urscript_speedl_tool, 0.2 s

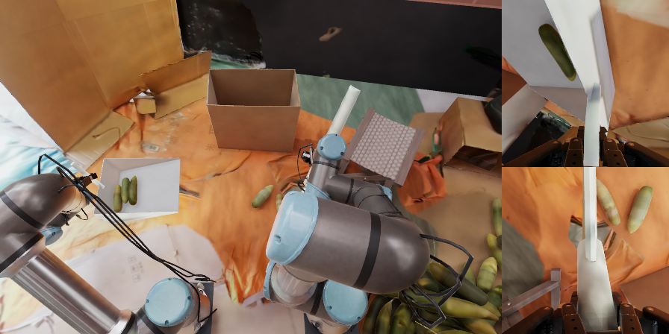R 228 967 576, 6 93 36, -88 -11 45, 42. L -669 1069 601, 44 51 74, -87 45 21, 19. Camera 1239, -2 86 51, 100 2 0

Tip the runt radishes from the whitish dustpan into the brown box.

speedl(in_tool([-0.004, 0.058, 0.007, -0.04, 0.02, -0.11]), a=5) # right
rq_move(251) # right
speedl(in_tool([-0.013, -0.035, 0.045, 0.02, 0.04, 0.11]), a=5) # left
rq_move(254) # left
